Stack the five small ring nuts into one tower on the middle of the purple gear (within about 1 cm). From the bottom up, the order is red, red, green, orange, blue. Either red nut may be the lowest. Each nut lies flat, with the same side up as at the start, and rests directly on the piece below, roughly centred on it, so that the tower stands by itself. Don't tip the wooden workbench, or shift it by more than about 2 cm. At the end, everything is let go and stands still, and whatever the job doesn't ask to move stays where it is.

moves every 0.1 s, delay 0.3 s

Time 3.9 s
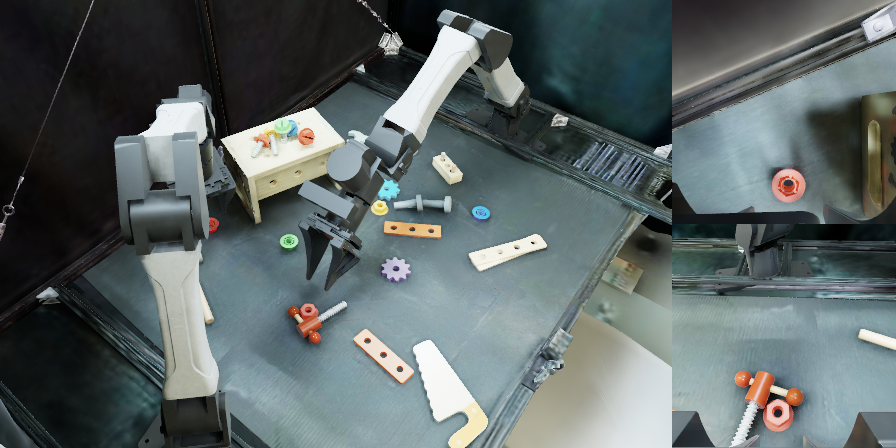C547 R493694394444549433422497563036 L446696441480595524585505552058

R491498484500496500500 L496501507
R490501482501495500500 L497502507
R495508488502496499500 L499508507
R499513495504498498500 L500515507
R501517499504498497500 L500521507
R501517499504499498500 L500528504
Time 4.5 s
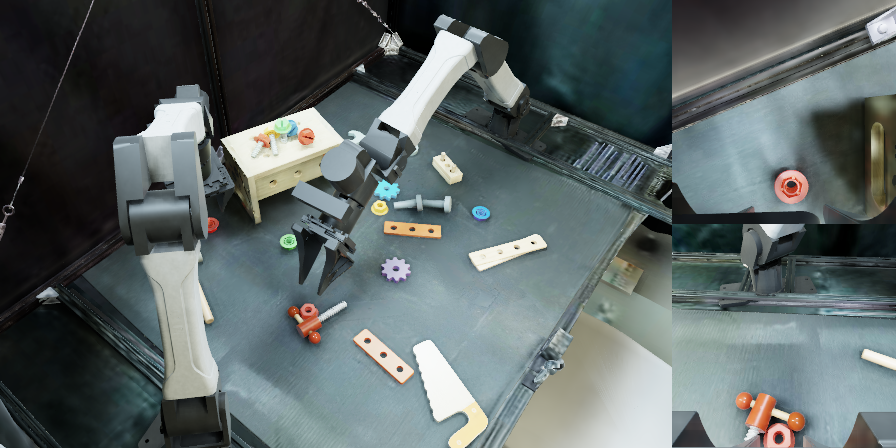C547 R490692389445545430421497561036 L445696441480595524585505553058

R500518498503499498500 L501530500497501500500
R499519498503499499500 L501530499496501500500
R498519497 L501524499496501500500
R498518496 L501518500497501500500
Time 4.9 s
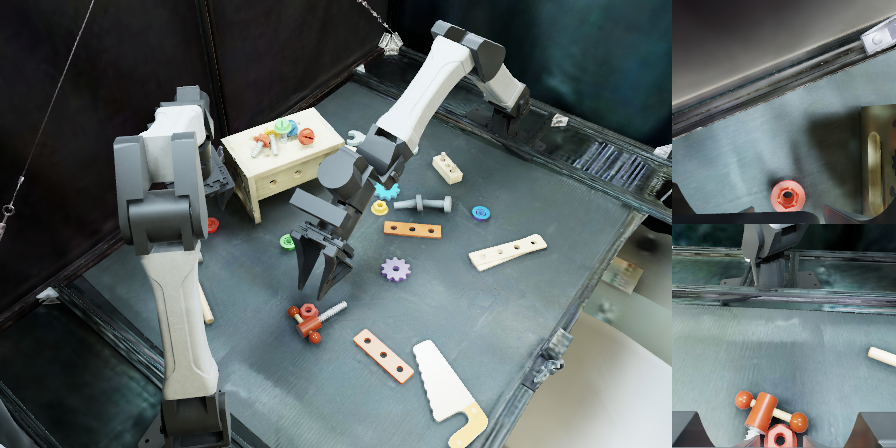C547 R490695388446547430420498560036 L445697443480594527585503553058

R497514495 L501515499497501500500
R496509493 L501515499497501500500
R495506493 L501515498496501500500
R494504492 L501515497496501500500
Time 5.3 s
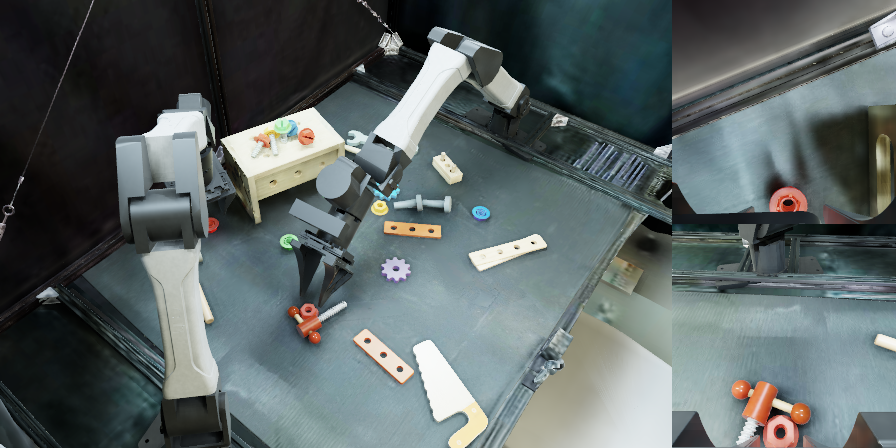C547 R491700389447550431420498560036 L445700443480594527585503553058

R494501493 L501514497496501500500
R494498493 L501508498
R494496493 L501503499
R494496493
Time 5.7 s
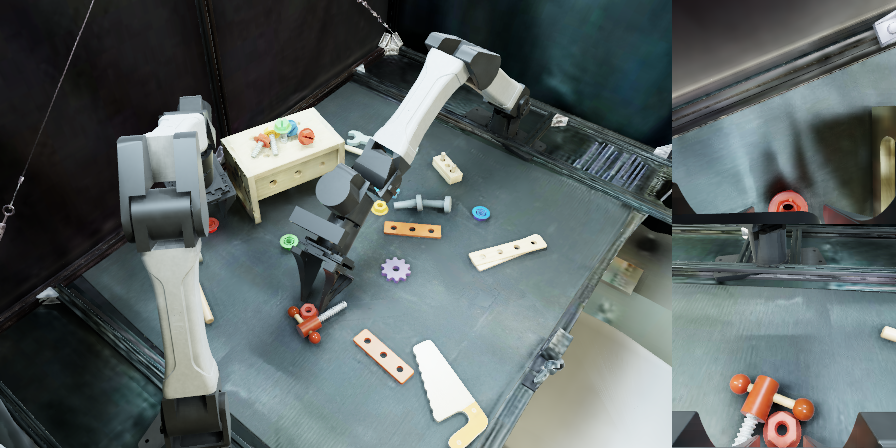C547 R491703388448551432420498560036 L445703443480595525585504553058

R494497494
R496499496
R498501498
hold
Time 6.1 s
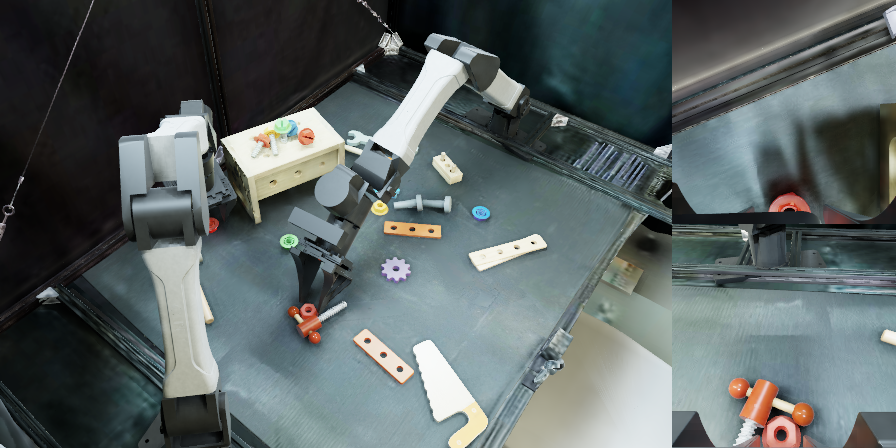C547 R490702387447550431420498560036 L445704442480595524585505553058

hold
hold
hold
hold
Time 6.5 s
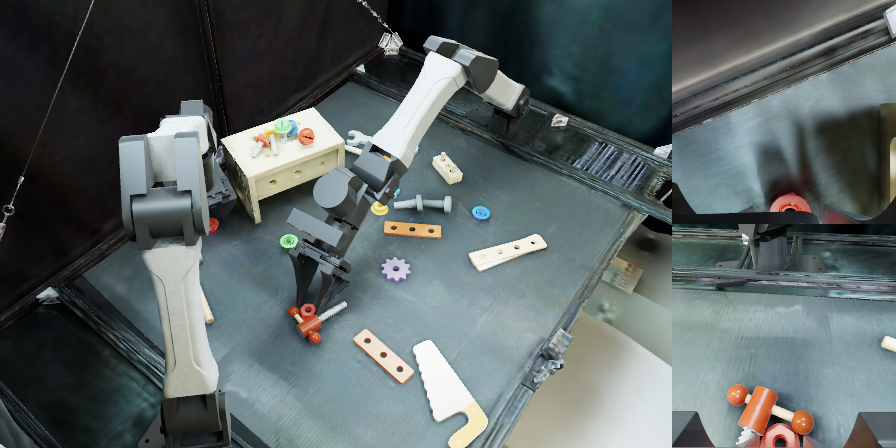C547 R489702387447549431419497559036 L445704442480595524585505552058

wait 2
R501501501500500499464
R501501501500500499464
R501501501500500499479
R501501501500500499481
R500501501500500499481
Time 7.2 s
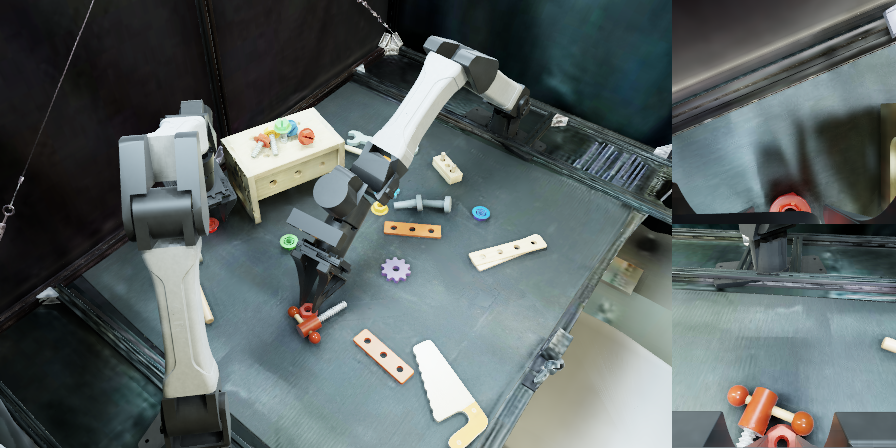C547 R489702386447549431419497559021 L445704442480595524585505552058

R501501501500500499481
R502496504
R503492506499500500490
R504481506497500501490
R504471507496501502490
R516453514495501503490
R526435520493501504490
R541432529493501504490
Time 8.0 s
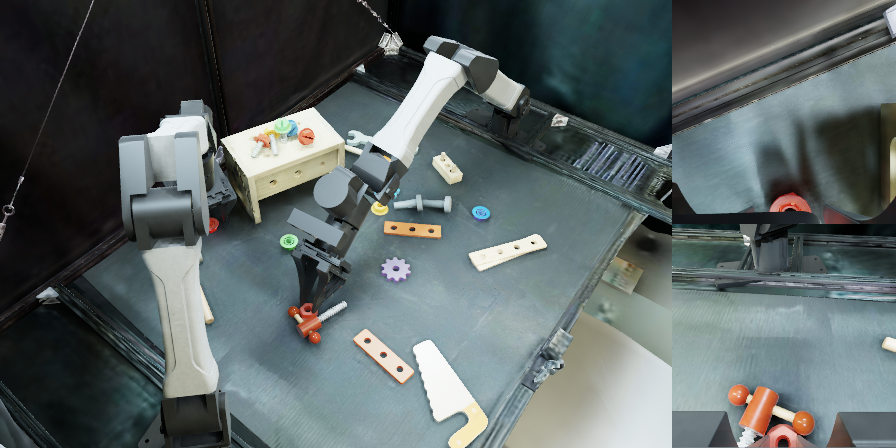C547 R490702387447549430419497559020 L445704442480595524585505552058

R550435532493502505490
R557452536496503503490
R559471539498504501490
R558484543500505500490
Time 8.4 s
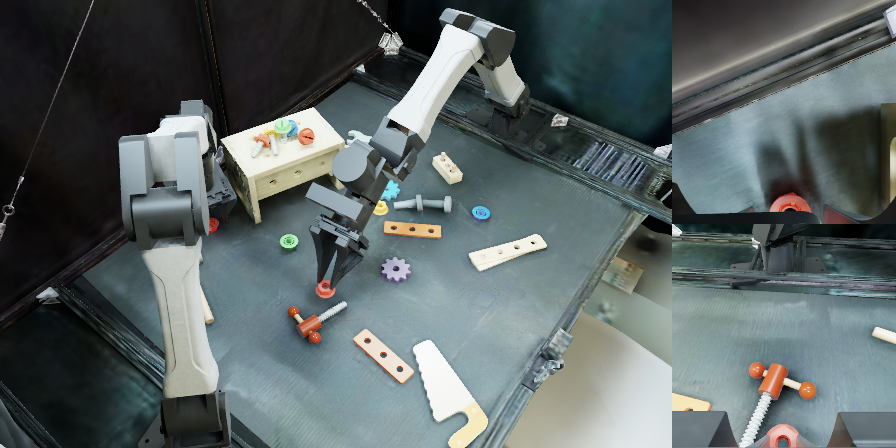C547 R499693395448549430419497558020 L445704442480595524585505552058

R557490547501506500490
R546499541499506501490
R536507533497506502490
R518513520496506502490
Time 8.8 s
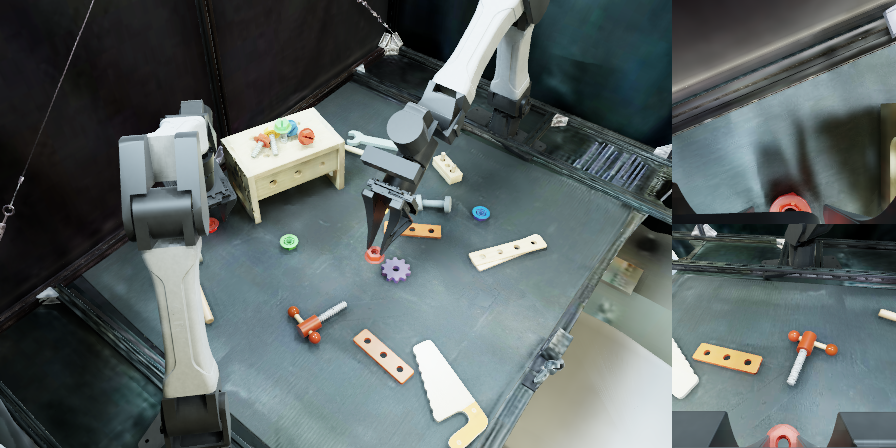C547 R521686407450551430418497557019 L445704442480595524585505552058

R506515512496506502490
R497502504495505503490
R495495501495505504490
R496497502496504503490
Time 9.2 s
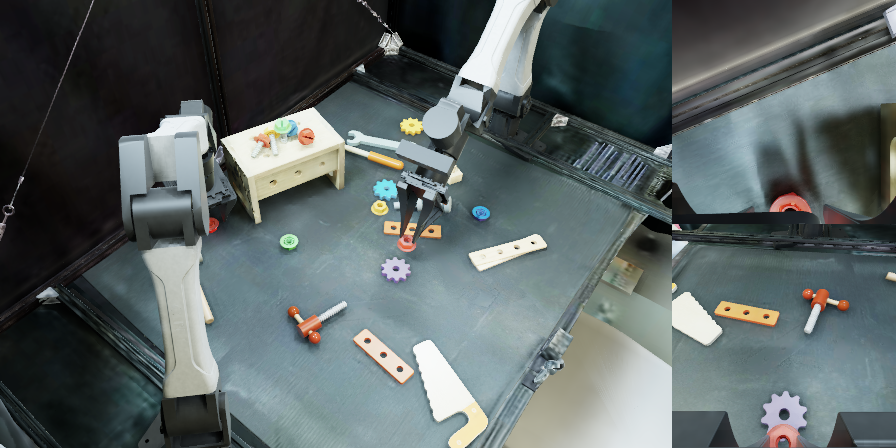C547 R534692416450553432418497557019 L445704442480595524585505552058

R498501505498504501490
R500503506499504500490
R501504507500504500490
R501503506
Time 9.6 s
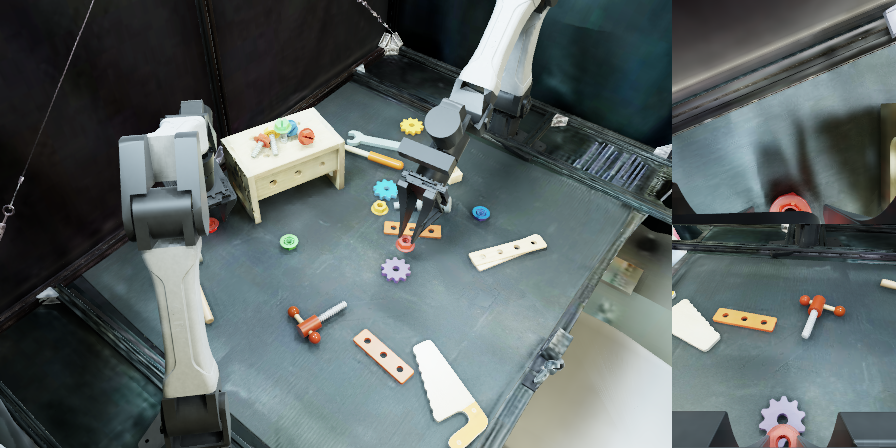C547 R533691415448549430419497558019 L445704442480595524585505552058

R500499503
R499496500
R499494499
R500495499
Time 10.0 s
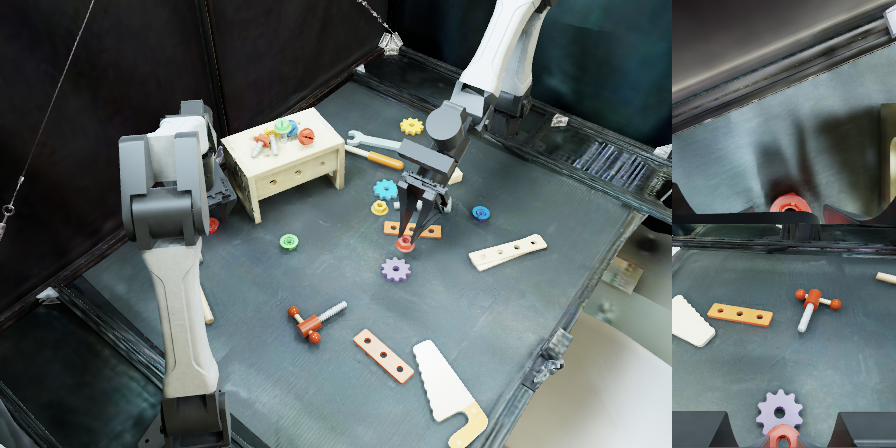C547 R533693417446550432420497560019 L445704442480595524585505552058

R500496500
R500496500
R500496500
R500497500
